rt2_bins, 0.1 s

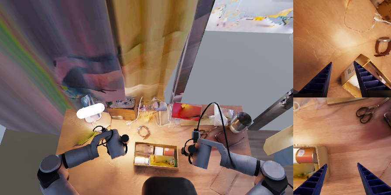R 355 -211 132, 31 -3 -95, -7 -100 0, 69. L 370 198 125, 22 7 -97, 69 -72 10, 51. Camera 72 35 1328, 46 1 -89, 3 -100 0

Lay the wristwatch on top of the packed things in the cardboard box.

0 128 128 128 128 128 128 83 132 127 128 128 128 128 130
